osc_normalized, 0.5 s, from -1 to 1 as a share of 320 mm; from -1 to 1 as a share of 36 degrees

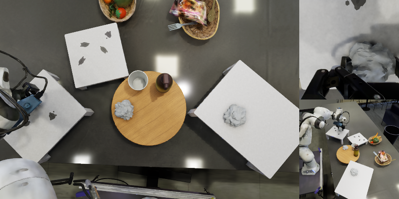R 444 488 120, -1 2 -100, -77 64 2, 78. Camera 425 20 899, 8 2 -100, 8 -100 -1

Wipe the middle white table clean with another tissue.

[-0.079, 0.068, -0.008, -0.002, 0.007, -0.002, 0.12]
